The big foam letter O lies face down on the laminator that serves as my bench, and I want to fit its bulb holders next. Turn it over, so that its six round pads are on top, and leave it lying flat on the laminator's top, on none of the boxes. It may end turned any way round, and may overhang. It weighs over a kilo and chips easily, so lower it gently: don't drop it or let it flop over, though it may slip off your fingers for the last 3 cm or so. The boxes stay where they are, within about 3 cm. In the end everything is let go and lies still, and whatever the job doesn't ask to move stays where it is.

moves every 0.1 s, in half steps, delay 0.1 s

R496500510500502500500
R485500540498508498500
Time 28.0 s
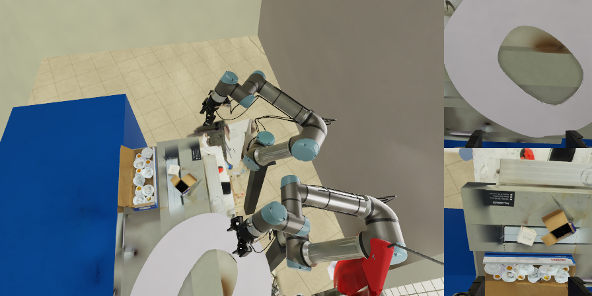C556 R475782477452587489521499402087 L511783313453588490522501402088

R470500585496520496500
R457500645494532492500
R450504707492544490500
R455508771488556488500
R468508725490546490500
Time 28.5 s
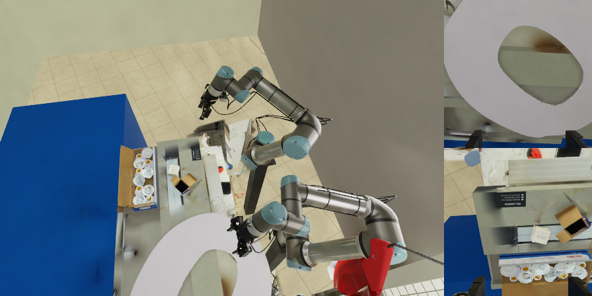C556 R469782496454588493506496400087 L511783313453588490522501402088

R487516770488554490500
R496512700492540492500
R519522754490550492500
R550532809486560492500
R549528759488550494500
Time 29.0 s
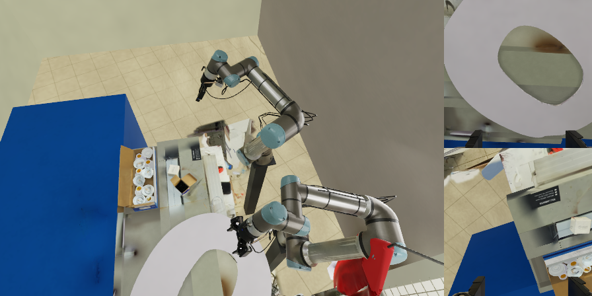C556 R468784533457590500480490402087 L511783313453588490522501402088

R542522695490536496500
R574530725488542494500
R617542774486552494500
R607538734488546494500
R653552771486556496500
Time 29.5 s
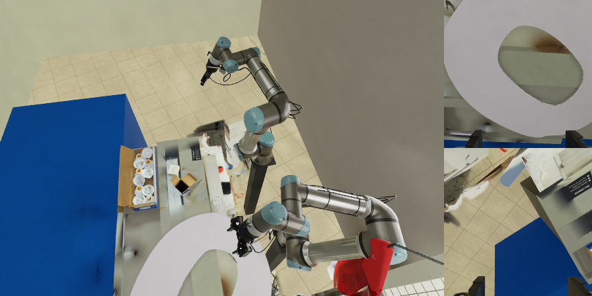C556 R479789571461592504456485411087 L511783313453588490522501402088

R622540698488542498500
R662552723486548498500
R627540664490536498500
R664550685488542498500
R692558688488544500500
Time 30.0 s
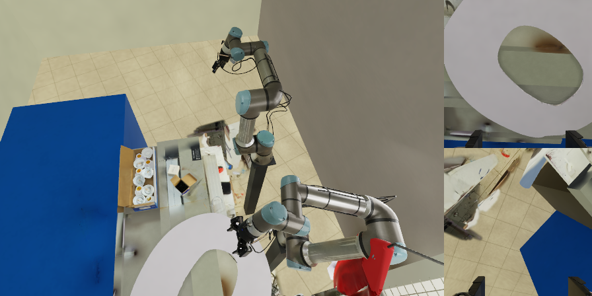C556 R499796602464593507437481425087 L511783313453588490522501402088

R661548649490536500500
R671552641490536500500
R656546617490532500500
R630538593492526500500
R593528564494518500500
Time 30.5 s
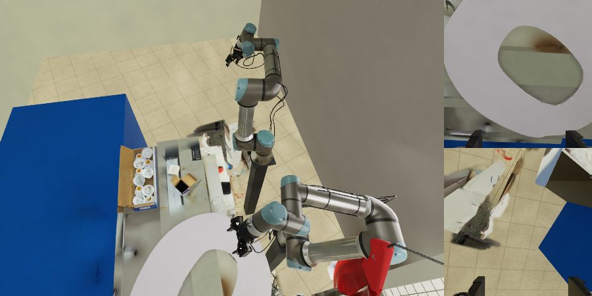C556 R524804624465593508424477439087 L511783313453588490522501402088

R557516537496512500500
R532508521498506500500
R516504510
R508502506
R504500502
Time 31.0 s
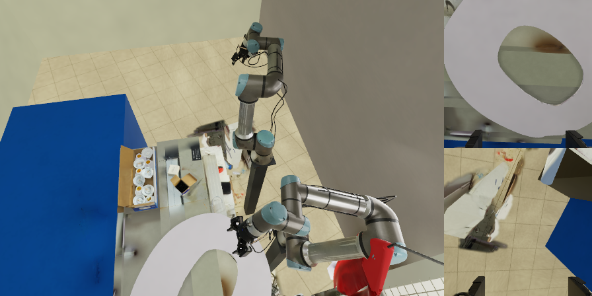C556 R531806629466594508421476443087 L511783313453588490522501402088

hold
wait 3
L496508504500500498500
L484528518500500492500
L467562539498502482500
L449604569497504470500
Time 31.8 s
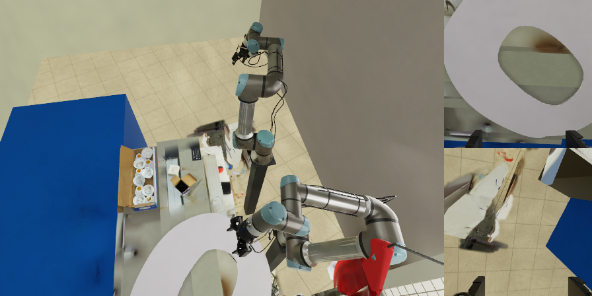C556 R532806629466594509421476444087 L510784314455589490522501402088

L438648599491504458500
L435688631485506448500
L443722657475508440500
L459680629477506452500
L477696642467508449500
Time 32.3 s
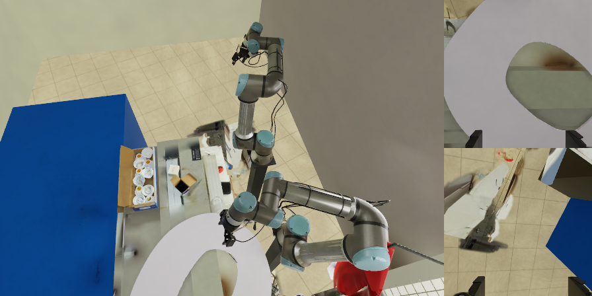C556 R531806629466594509421476443087 L500810331478596485518489402088

L499712652455510449500
L506670622463510459500
L527690635449514459500
L549702637435518463500
L546662607445516471500
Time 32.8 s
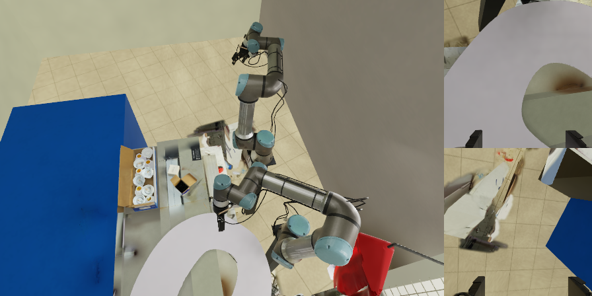C556 R531806629466594509421476443087 L500838351499594466508466406088

L566672609432522475500
L584672602422528482500
L600676596408536492500
L608670584400546502500
L609650566396556514500
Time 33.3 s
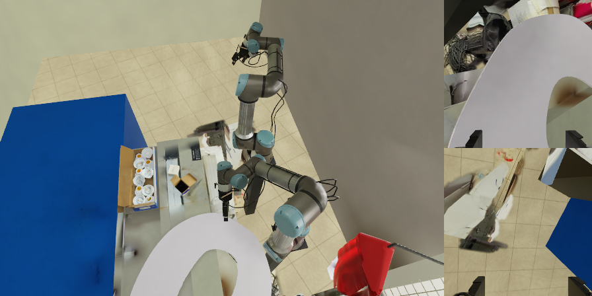C556 R531806629466594509421476443087 L512865368501573431490432427088

L601624550399562526500
L587598538405568534500
L571572527415570538500
L556550523427570541500
L544532521439566539500
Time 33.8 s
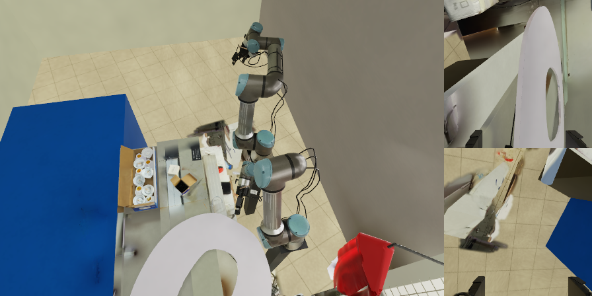C556 R531806629466594509421476443087 L526882375467529410486404474088

L532520519449560535500
L522510516461550529500
L514504512472538521500
L508502508484524516500
L504500504490514508500
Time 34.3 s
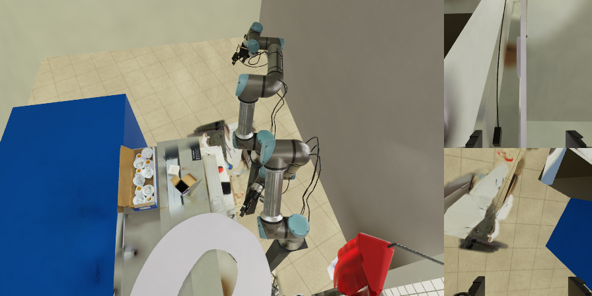C556 R531806629466594509421476443087 L530884378441503419498400498088

L502500502496508504500
hold
hold
hold
hold
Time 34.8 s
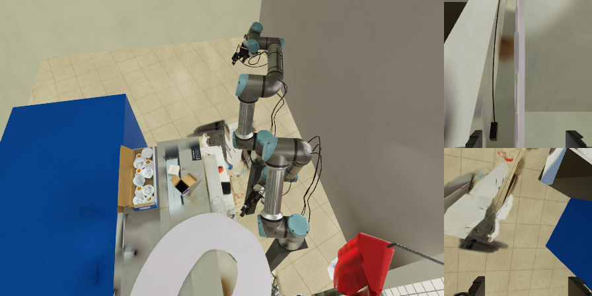C556 R531806629466594509421476443087 L530884378439500421500400500087

hold
hold
hold
L492500492500494500478
L484500482500488500478
L477500474500484500478
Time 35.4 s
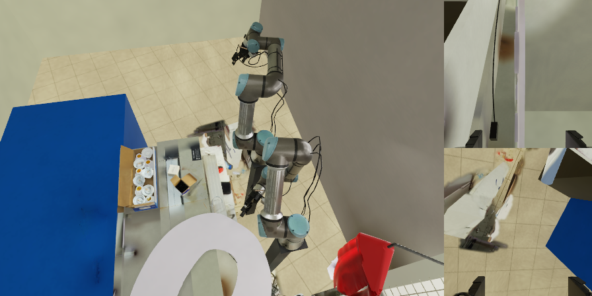C556 R531806629466594509421476443087 L530884377439500421500400500087

L471500469500480500490
L469500467500480500495
L467500465500478500500
L473500471500482500500
L473500469500480500482
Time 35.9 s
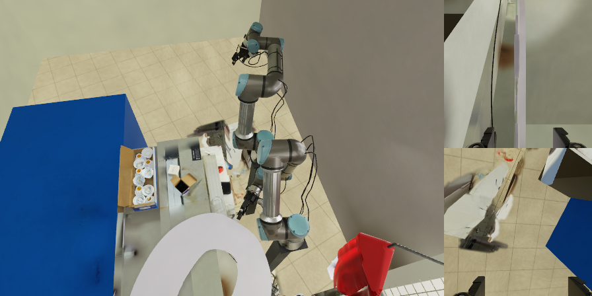C556 R531806629466594509421476443087 L525884372448500415500400500066

L473500469500478500482
L471500467500474500482
L469500465498472500490
L471500469498474500500
L471500467500466500500
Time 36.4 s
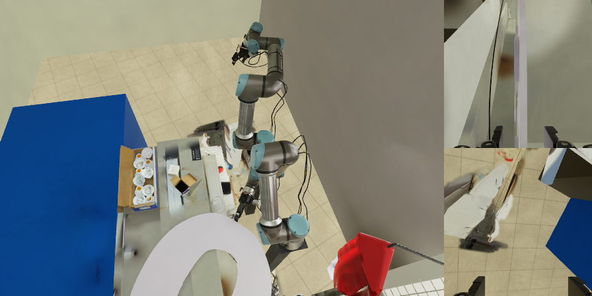C556 R531806629466594509421476443087 L521884368459500409500400500048

L471500467500460500500
L477500472500462500500
L479500474500460500500
L480500476500460500500
L484500480500466500500
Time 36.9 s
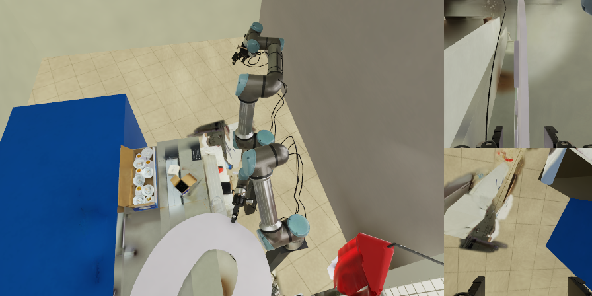C556 R531806629466594509421476443087 L517884363477500403500400500048

L486500484500472500500
L490500488500482500460
L494500494500490500460
L496500496500494500460
hold
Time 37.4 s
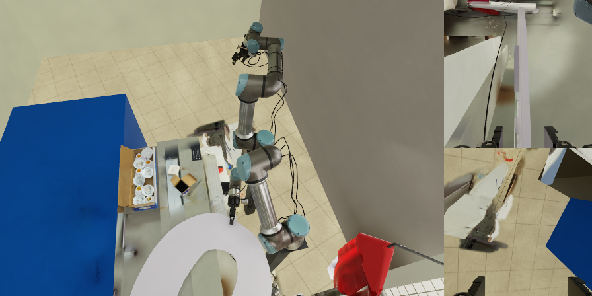C556 R531806629466594509421476443087 L516884361488500401500400500032

L498500500500498500468
L500500500500500500485
L500500500500500500491
L500500500500500500491
L500500500500500500491
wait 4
L494490502
L488480504502498498491
L482470506504498498491
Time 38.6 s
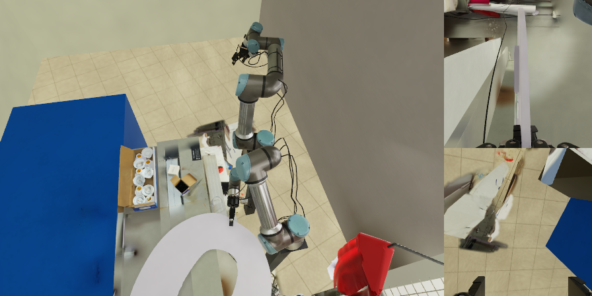C556 R531806629466594509421476443087 L515884361489500401500400500010

L476462506506496498491
L474458505506496498491
L474458505506496498491
L478464506506498498491
L478466504506496498491
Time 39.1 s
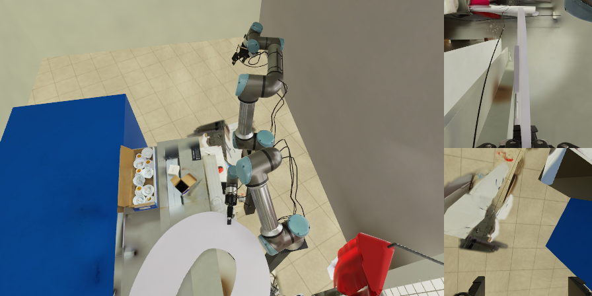C556 R531806629466594509421476443087 L512879362491503400499400497010

L476466504506496498491
L474464503506496498491
L472462503506496496491
L470460503506496496491
L468458501506496496491
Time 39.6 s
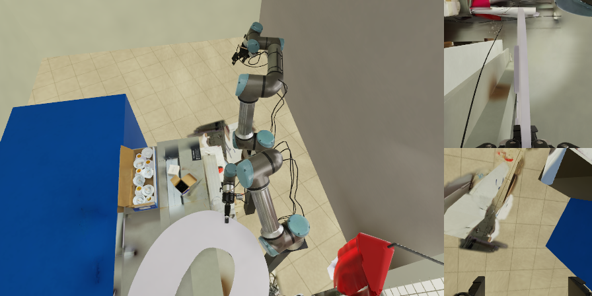C556 R531806629466594509421476443087 L508874363493506400497400494010

L468458501506496498491
L468458501506496498491
L474466501
L474468499504496498491
L472468497504496498491
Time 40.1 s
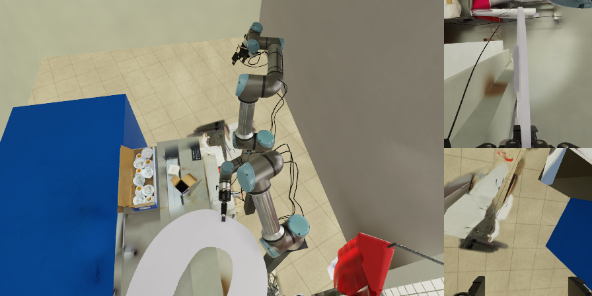C556 R531806629466594509421476443087 L504868363495509401496400491010

L470468497504496498491
L466466495506496498491
L466464495506496498491
L464464495506496498491
L464464493506496498491
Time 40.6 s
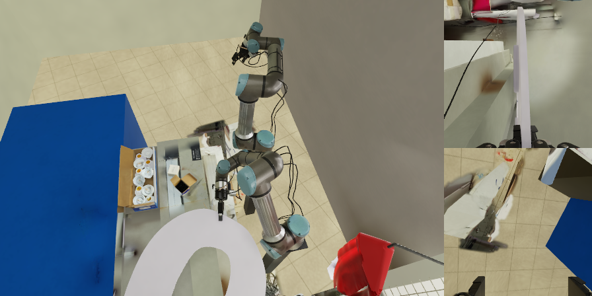C556 R531806629466594509421476443087 L499864362497512401495401488010

L464464493506496498491
L470470495
L476468492
L480464488504498498491
L482462484504498498491
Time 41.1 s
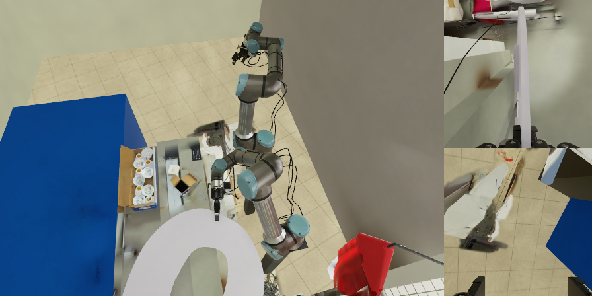C556 R531806629466594509421476443087 L495859361499514401495401486010

L482458482506498498491
L482456480506498498491
L482456480506498498491
L482456480506498498491
L484456480506498498491
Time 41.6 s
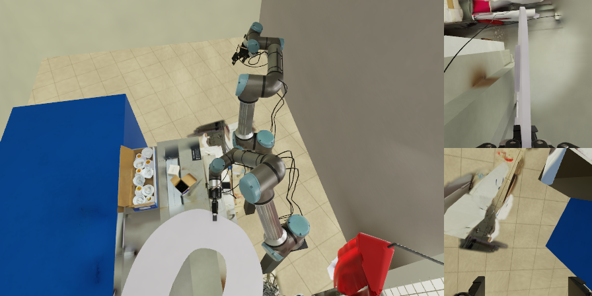C556 R531806629466594509421476443087 L492853359500517401494402483010

L490456480508500498491
L496456480508500498491
L502454480508502498491
L508454480506502498491
L510454480506502498491
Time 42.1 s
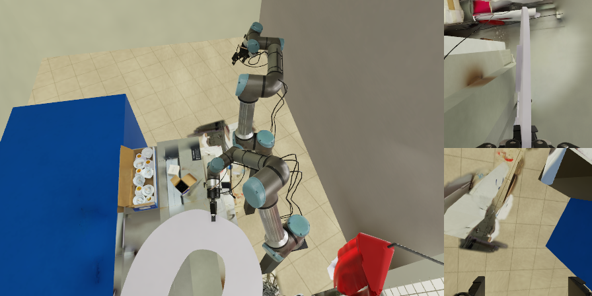C556 R531806629466594509421476443087 L491847356501521402493402479010

L512454480506502498491
L512454478506504498491
L512454478506504498491
L510464482506502498491
L510464482506502498491
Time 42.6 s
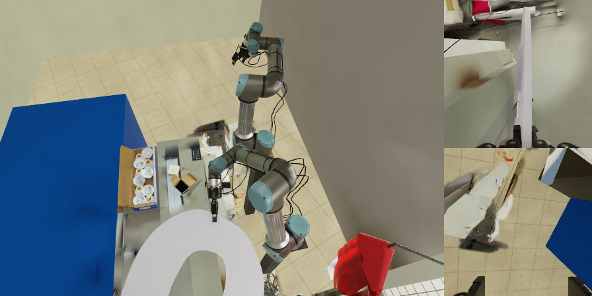C556 R531806629466594509421476443087 L493840353499524403491403476010

L512464482506502498491
L514462480506504496491
L516458480506504496491
L516458480506504496491
L516456480506504498491
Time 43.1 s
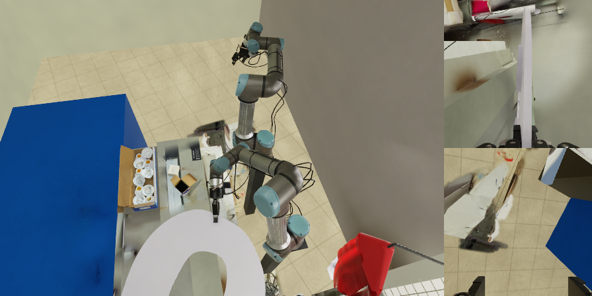C556 R531806629466594509421476443087 L495835350498527404490404474010

L518456480506504498491
L518456480506504498491
L514464484504504498491
L516466484506504498491
L516464484506504498491
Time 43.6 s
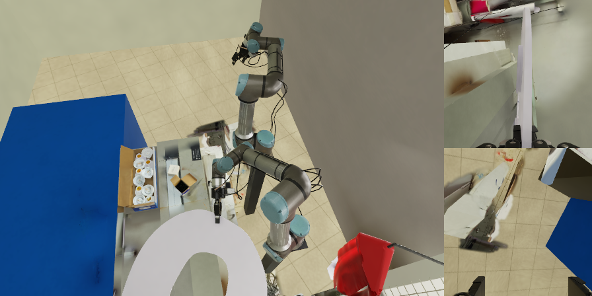C556 R531806629466594509421476443087 L497829347497530405488405471010

L518462482506504498491
L518460482506504498491
L520460482506504498491
L520460482506506496491
L520458480506506496491
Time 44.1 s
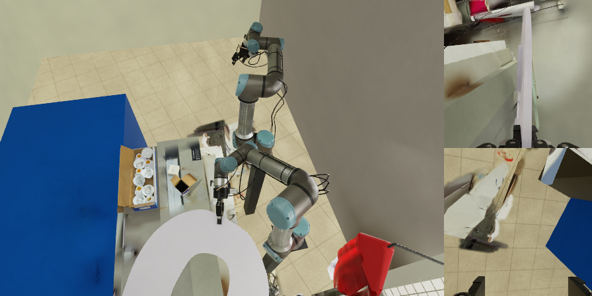C556 R531806629466594509421476443087 L500823345496533406486406468010

L520458480506506496491
L516466484504504498491
L516466484504504498491
L518466484506504498491
L520464482506504498491
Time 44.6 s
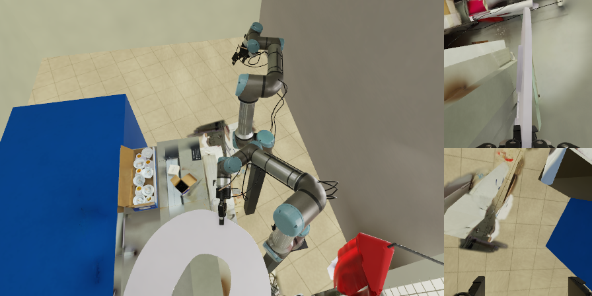C556 R531806629466594509421476443087 L503818342494535407484407466010

L520462480506504498491
L522462480506506498491
L522460480506506496491
L522460480506506496491
L522460480506506496491
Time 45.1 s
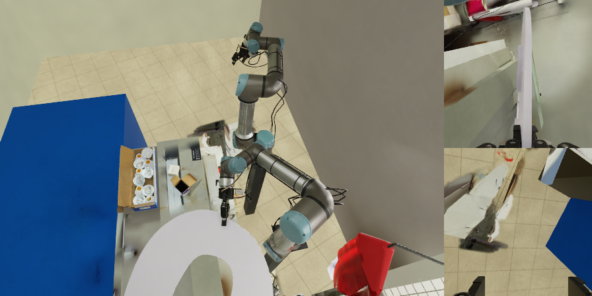C556 R531806629466594509421476443087 L506812339492538408482409463010

L518468484506504498491
L518468484506504498491
L518468482506504498491
L520466482506504498491
L520462480506506496491
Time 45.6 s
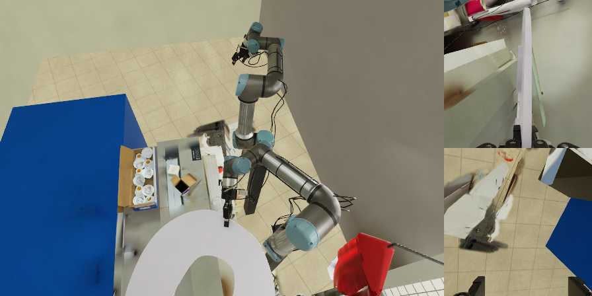C556 R531806629466594509421476443087 L508807337491541409480410461010

L522462480506506496491
L522460480506506496491
L522460480506506498491
L522460480506506498491
L518466484504504498491
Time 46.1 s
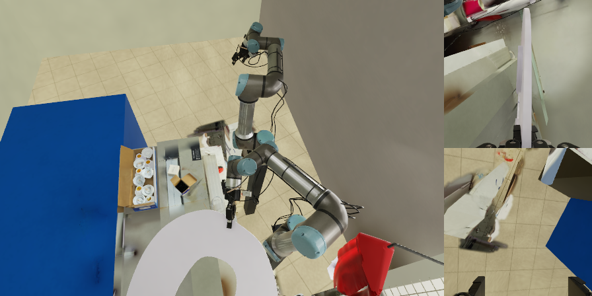C556 R531806629466594509421476443087 L512801333489544411477412459010

L516466484504504498491
L516466482506504498491
L518464480506504496491
L520462478506506496491
L520462478506506496491
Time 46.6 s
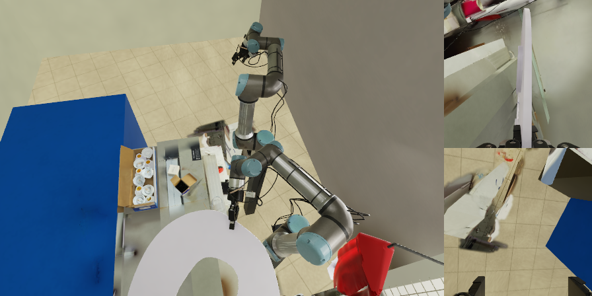C556 R531806629466594509421476443087 L514796331488546412475413458010

L520462478506506496491
L520460478506506496491
L520460478506506496491
L516468482506504498491
L516468482506504498491
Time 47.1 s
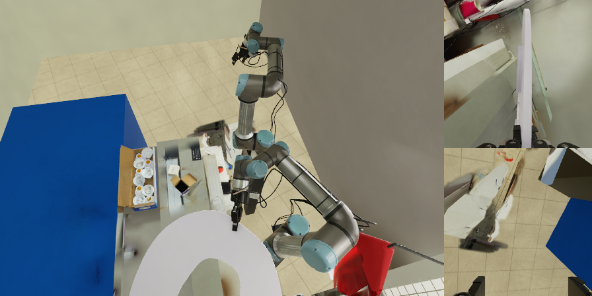C556 R531806629466594509421476443087 L517791327486549414472415456010

L516468480506504498491
L518464478506506496491
L518462476506506496491
L518462476506506496491
L518462476506506496491
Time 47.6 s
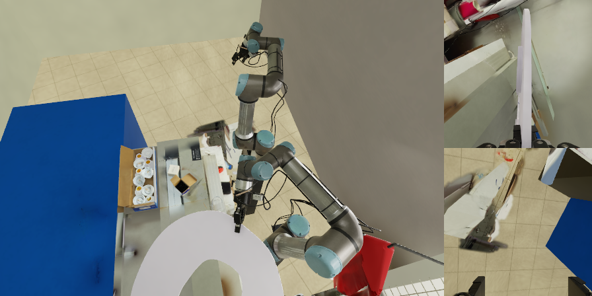C556 R531806629466594509421476443087 L520786324485552416469417454010

L519462474506506496491
L519460474506506496491
L516468478504506498491
L514468478504506496491
L514468478504506496491
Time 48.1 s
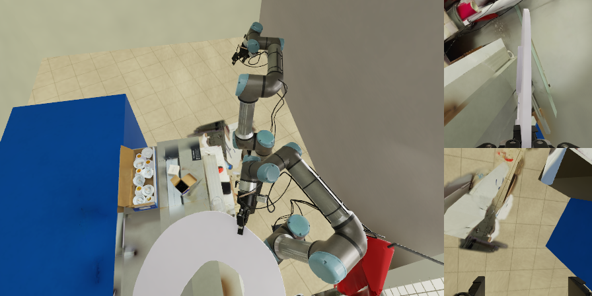C556 R531806629466594509421476443087 L522781321484554418466418453010

L514464476506506496491
L515462474506506496491
L515460472506506496491
L515460472506506496491
L515460472506506496491
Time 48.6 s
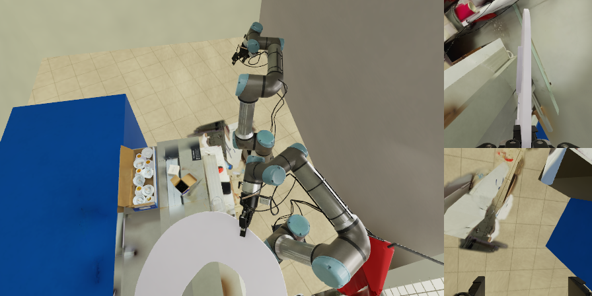C556 R531806629466594509421476443087 L524775317483557420463421452010

L515460470506506496491
L512468476504504496491
L510468476504504496491
L511468474504506496491
L509466472506506496491
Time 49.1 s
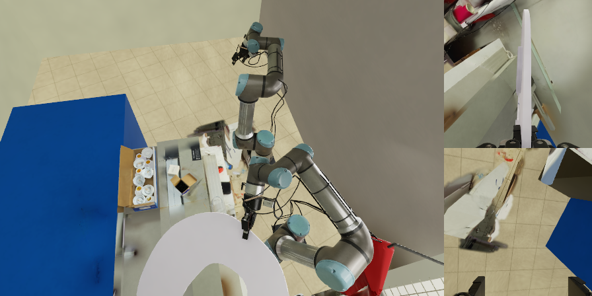C556 R531806629466594509421476443087 L526770313482559421460423451010

L509464470506506494491
L509462470506506494491
L509462470506506494491
L511460470506506494491
L511460468506508496491
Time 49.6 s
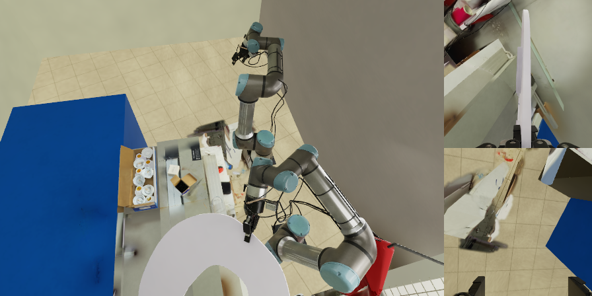C556 R531806629466594509421476443087 L528765309481562424456425450010

L509468474504506496491
L505468474504506496491
L503468472504506496491
L501466470504506494491
L501462468504508494491
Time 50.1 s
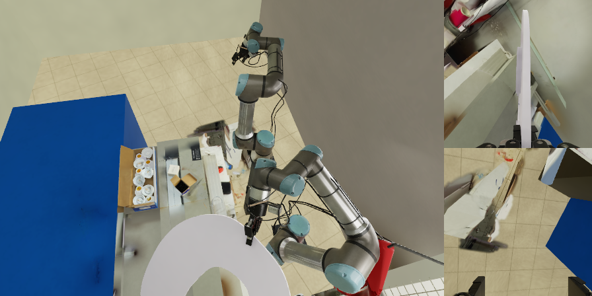C556 R531806629466594509421476443087 L529760305481564426452428450010

L501462468504508494491
L501460468504508494491
L501460468504508494491
L501460468504508494491
L501468474504506494491
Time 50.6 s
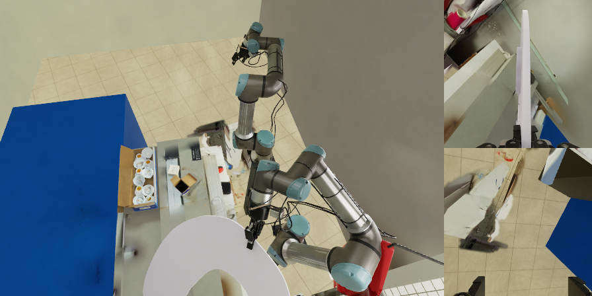C556 R531806629466594509421476443087 L529754300480567428448431450010

L497468474502506494491
L495468472502508494491
L493466470502508492491
L491464468502510492491
L491464468502510492491
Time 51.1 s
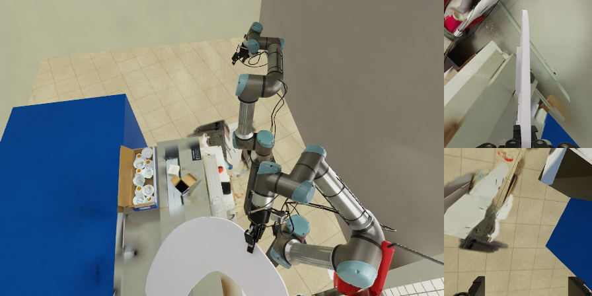C556 R531806629466594509421476443087 L528750296480568430443434451010

L491464466502510492491
L491462466502510492491
L491462466500510492491
L493468472500508492491
L491470474500510492491
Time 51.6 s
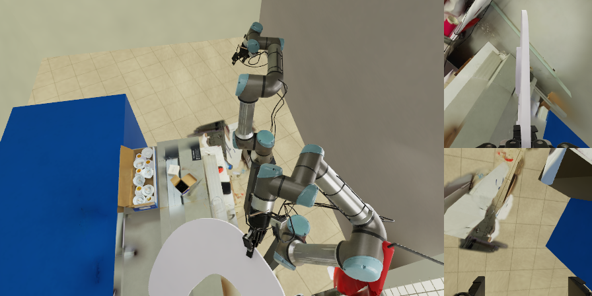C556 R531806629466594509421476443087 L527745291480570431438437454010

L487470472500512492491
L485468472500512490491
L483466470498514490491
L483464468498514490491
L481464468498514490491
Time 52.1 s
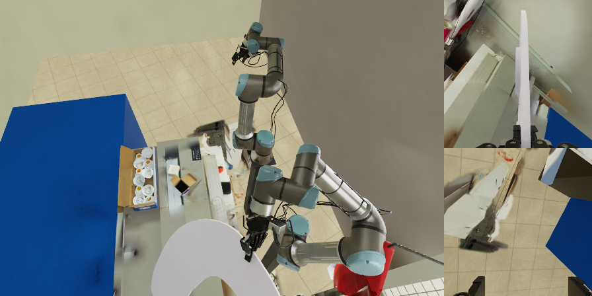C556 R531806629466594509421476443087 L525740287480571432432440458010

L481464468498514490491
L483468472498512492491
L483470472498514490491
L481470472498514490491
L479470472498516490491
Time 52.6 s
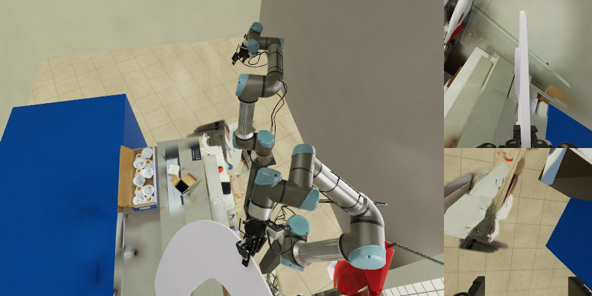C556 R531806629466594509421476443087 L522736283479571433426444464010

L477468472496516490491
L475468472496518490491
L475466470496518490491
L479470474496516490491
L477470474496516490491
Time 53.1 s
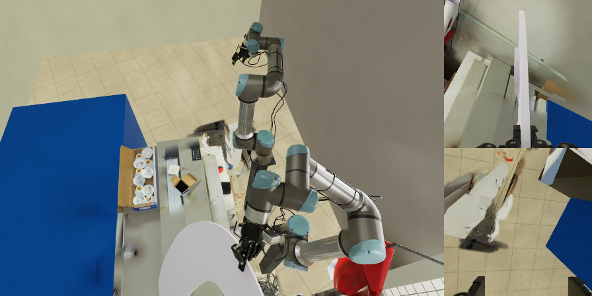C556 R531806629466594509421476443087 L518732279477572434419448471010

L474472475496516490491
L472470475496518490491
L470470475496518490491
L471468473496518490491
L471468473496518490491
